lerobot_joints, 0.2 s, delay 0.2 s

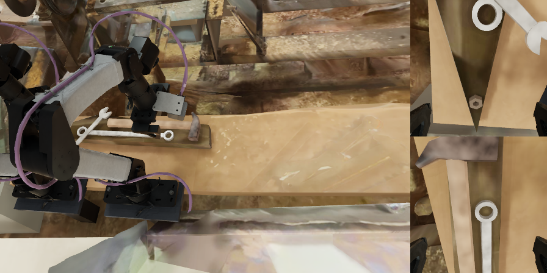R joints -11 73 47 -65 4 81, 178 -191 114, -4 -6 -100, -100 5 3, 89. L joints 2 70 48 -70 0 82, 170 150 126, -4 0 -100, -99 -16 4, 89. Camera -253 -547 886, 43 26 -87, 12 -97 -23
{"right_j1.pos": -11.2, "right_j2.pos": 72.9, "right_j3.pos": 47.0, "right_j4.pos": -65.5, "right_j5.pos": 3.6, "right_j6.pos": 81.5, "right_grip.pos": 99, "left_j1.pos": 1.5, "left_j2.pos": 70.0, "left_j3.pos": 48.0, "left_j4.pos": -70.1, "left_j5.pos": -0.1, "left_j6.pos": 82.4, "left_grip.pos": 99}

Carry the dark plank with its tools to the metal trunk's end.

{"right_j1.pos": -11.1, "right_j2.pos": 72.0, "right_j3.pos": 48.3, "right_j4.pos": -67.6, "right_j5.pos": 3.4, "right_j6.pos": 82.0, "right_grip.pos": 100, "left_j1.pos": 1.5, "left_j2.pos": 69.3, "left_j3.pos": 49.4, "left_j4.pos": -71.9, "left_j5.pos": -0.1, "left_j6.pos": 82.4, "left_grip.pos": 100}
